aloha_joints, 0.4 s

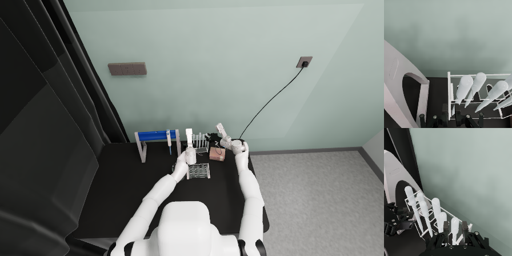R joints 60 23 -36 -41 28 16 42, 728 -149 210, 68 66 -34, 70 -72 1, 22. L joints -60 -11 50 -43 -61 28 50, 703 -11 152, 82 5 -58, 7 -100 1, 12. Camera -87 -31 1228, 66 0 -75, -2 -100 -1
[-1.043, -0.190, 0.867, -0.750, -1.063, 0.488, 0.878, 0.17, 1.054, 0.399, -0.632, -0.723, 0.486, 0.284, 0.732, 0.31]

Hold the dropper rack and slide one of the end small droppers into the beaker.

[-1.074, -0.190, 0.914, -0.713, -1.102, 0.474, 0.875, 0.00, 1.071, 0.385, -0.638, -0.688, 0.482, 0.274, 0.740, 0.06]
